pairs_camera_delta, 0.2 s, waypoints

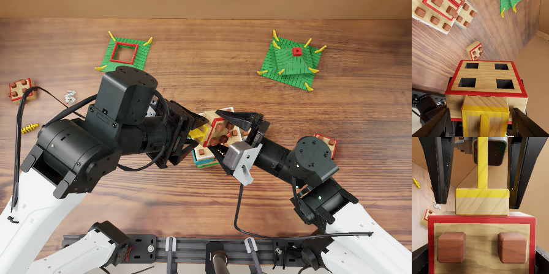R 20 -16 589, -87 -46 17, 34 -83 -44, 63. L -17 -10 556, 67 -6 74, 37 -84 -40, 48. Camera 837, -1 -36 -93

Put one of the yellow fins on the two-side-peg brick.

R: position x=+1 y=-2 z=+0 rotation rx=-0.1 ry=+0.2 rz=+0.8 grip=-40 | L: position x=-24 y=-2 z=-28 rotation rx=+2.3 ry=+0.9 rz=-0.2 grip=+1
